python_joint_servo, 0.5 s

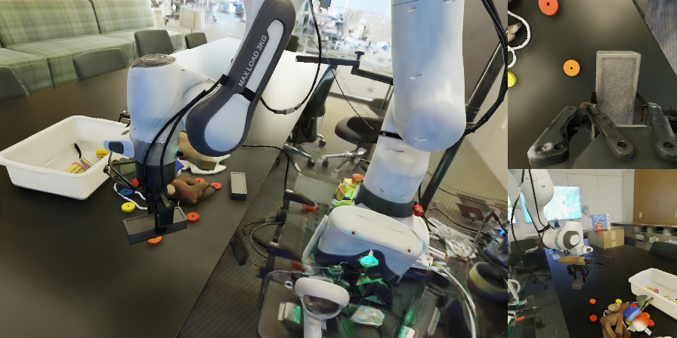R joints -2 21 24 -135 -19 154 -13, 467 211 136, 2 2 -100, -77 64 0, 48. Camera 182 641 604, 17 -83 -52, -95 -28 14
arm.servo_j([-0.037, 0.364, 0.417, -2.361, -0.337, 2.696, -0.224])
arm.gripper.move(0.048)

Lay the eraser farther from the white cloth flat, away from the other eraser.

arm.servo_j([0.107, 0.520, 0.383, -2.156, -0.382, 2.609, -0.103])
arm.gripper.move(0.008)
